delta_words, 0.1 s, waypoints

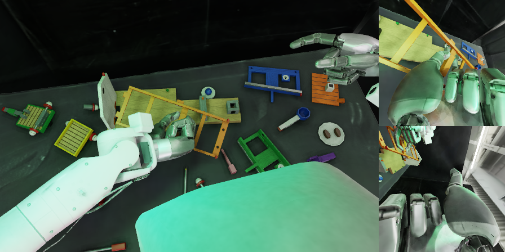R 246 486 370, -96 13 -24, 13 -56 -82, 95, tips -61 -42 198, -63 -158 198, -25 -78 97, -5 -81 92, 14 -86 82. L -18 663 330, 25 21 94, 94 19 -29, 14, tips -43 82 193, -43 105 193, -27 76 99, -5 78 94, 13 84 84. Camera 799, 0 91 42, 100 0 0

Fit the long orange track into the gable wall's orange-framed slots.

R right 0 cw 1 open 1 L down 11 away 15 tipnear 5 ccw 4 tipright 5 close 14t500500500i500500500
